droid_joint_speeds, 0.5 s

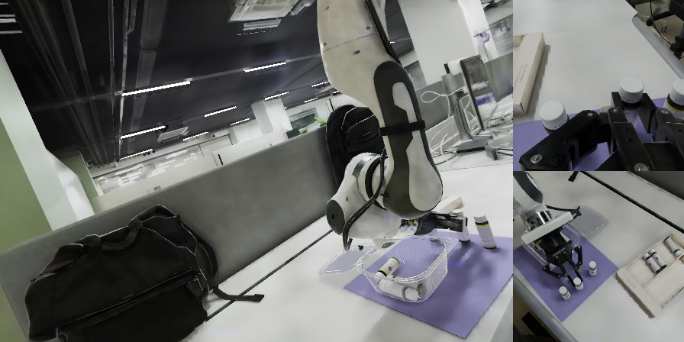R joints 28 38 -9 -130 -50 114 -11, 376 -76 65, -21 -87 -44, -96 27 -7, 22. Camera 72 577 388, 86 -51 -6, -49 -79 -37

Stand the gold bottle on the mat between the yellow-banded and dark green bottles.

[-0.02, 0.00, 0.01, -0.01, -0.02, 0.01, 0.01, 1.00]
